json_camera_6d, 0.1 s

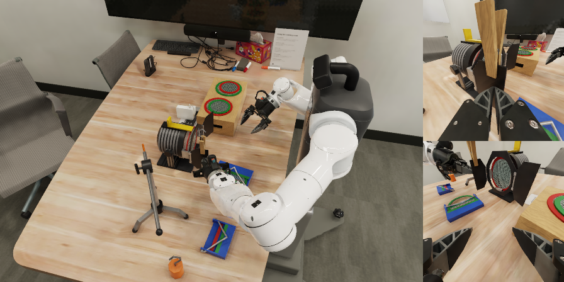R 179 -64 1385, -68 72 9, -52 -56 64, 82. L -28 81 1201, -30 -40 87, 95 -23 22, 0. Camera 1042, 0 -70 -71
{"right": {"position": [0.179, -0.064, 1.385], "rotation": [-0.515, -0.395, -0.761, -0.517, -0.565, 0.643], "gripper": 0.082}, "left": {"position": [-0.028, 0.081, 1.201], "rotation": [-0.109, -0.890, -0.442, 0.949, -0.225, 0.220], "gripper": 0.000}}

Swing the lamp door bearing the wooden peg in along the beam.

{"right": {"position": [0.179, -0.064, 1.385], "rotation": [-0.515, -0.395, -0.761, -0.517, -0.565, 0.643], "gripper": 0.082}, "left": {"position": [-0.023, 0.092, 1.179], "rotation": [-0.110, -0.890, -0.443, 0.949, -0.226, 0.220], "gripper": 0.000}}
